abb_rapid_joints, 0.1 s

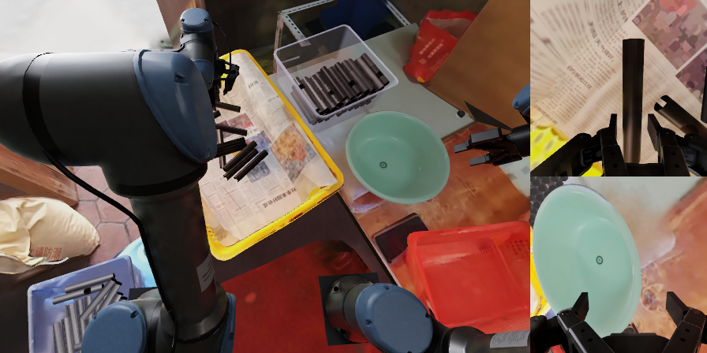R joints -132 -107 -103 -76 118 -33, 364 -584 137, 13 52 -85, -20 -82 -53, 88. L joints -90 -128 -90 -52 90 107, 669 119 13, 0 0 -100, -95 31 0, 37. Camera 79 0 752, 38 -5 -92, -6 -100 3
T_ROB_R: MoveAbsJ [-131.8,-107.5,-103.0,-76.1,118.4,-32.9], vmax, fine, tool0;
T_ROB_R: g_MoveTo 87.6;
T_ROB_L: MoveAbsJ [-89.9,-127.5,-90.3,-52.3,89.9,107.1], vmax, fine, tool0;
T_ROB_L: g_MoveTo 37.2;

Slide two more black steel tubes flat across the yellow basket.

T_ROB_L: MoveAbsJ [-89.9,-126.6,-89.8,-53.7,89.9,107.1], vmax, fine, tool0;
T_ROB_L: g_MoveTo 38.4;
